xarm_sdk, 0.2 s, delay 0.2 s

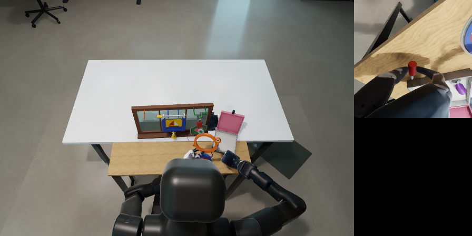R 399 -258 23, 26 -18 -95, 56 83 -1, 12, tips 1 93 167, 1 130 179, -12 97 120, -32 101 120, -51 103 118. L 390 -95 204, 17 -82 54, 87 -13 -48, 12, tips -13 113 154, -13 153 160, 5 116 106, 20 117 104, 41 119 104. Camera -81 41 1200, 56 1 -83, 3 -100 1
right.set_servo_cartesian([399.2, -258.0, 22.7, -179.6, 18.6, 146.4])
right.set_gripper_position(117)
right.move_thumb(1.1, 93.0, 166.6)
right.move_index(1.3, 130.3, 179.3)
right.move_middle(-12.0, 96.7, 120.1)
right.move_ring(-32.1, 100.8, 119.7)
right.move_little(-50.6, 103.1, 118.4)
left.set_servo_cartesian([389.9, -95.0, 204.3, -41.2, 43.8, -129.8])
left.set_gripper_position(117)
left.move_thumb(-12.9, 113.0, 154.3)
left.move_index(-13.1, 153.2, 159.8)
left.move_middle(4.8, 115.9, 106.4)
left.move_ring(20.2, 116.6, 103.6)
left.move_little(41.1, 119.2, 104.4)

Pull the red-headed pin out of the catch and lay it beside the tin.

right.set_servo_cartesian([397.6, -254.7, 16.7, -180.0, 18.0, 146.5])
right.set_gripper_position(0)
right.move_index(1.3, 130.2, 179.3)
left.set_servo_cartesian([389.8, -95.1, 204.0, -41.3, 43.8, -130.0])
left.set_gripper_position(0)
left.move_thumb(-13.0, 112.8, 154.4)
left.move_index(-13.1, 153.3, 159.9)
left.move_middle(4.7, 115.9, 106.2)
